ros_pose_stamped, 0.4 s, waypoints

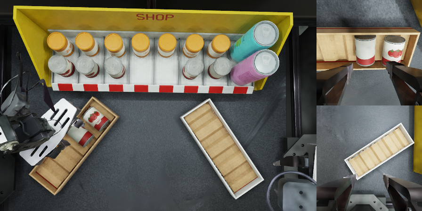R 26 -260 216, -1 34 -94, 100 0 -1, 48. L 109 196 96, -8 -18 -98, 79 -62 4, 49. Camera 149 -2 708, 5 -3 -100, 0 -100 3
right_pose: {position: {x: 0.0257, y: -0.2601, z: 0.2158}, orientation: {x: -0.697, y: -0.696, z: -0.118, w: 0.125}}
right_gripper: {position: 0.0475}
left_pose: {position: {x: 0.1090, y: 0.1957, z: 0.0960}, orientation: {x: 0.896, y: 0.434, z: -0.077, w: 0.061}}
left_gripper: {position: 0.0488}

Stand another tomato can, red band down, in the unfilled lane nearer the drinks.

right_pose: {position: {x: 0.0257, y: -0.2603, z: 0.2159}, orientation: {x: -0.697, y: -0.696, z: -0.117, w: 0.125}}
right_gripper: {position: 0.0469}
left_pose: {position: {x: 0.1047, y: 0.1981, z: 0.0723}, orientation: {x: 0.896, y: 0.436, z: -0.082, w: 0.037}}
left_gripper: {position: 0.0491}
